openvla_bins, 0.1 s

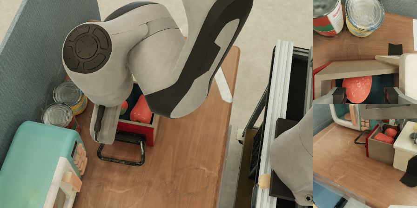R -79 -12 793, 5 22 97, 18 -96 21, 44. Camera 796, 0 -45 -89

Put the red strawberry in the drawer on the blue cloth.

128 127 121 128 128 128 153
